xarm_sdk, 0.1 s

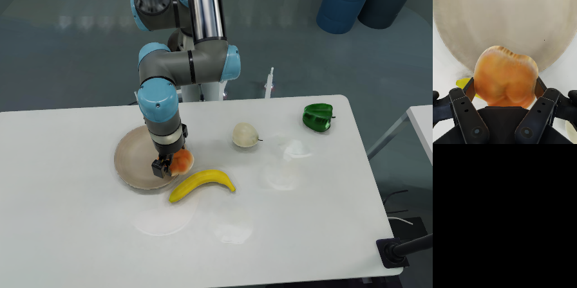R 547 87 72, -1 -1 -100, -98 19 0, 81. Camera 883 277 854, -47 -10 -88, -23 97 1
arm.set_servo_cartesian([546.8, 87.4, 72.3, 179.7, -0.5, -100.8])
arm.set_gripper_position(783)

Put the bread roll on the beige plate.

arm.set_servo_cartesian([535.7, 47.6, 51.3, 179.8, -0.5, -100.0])
arm.set_gripper_position(780)
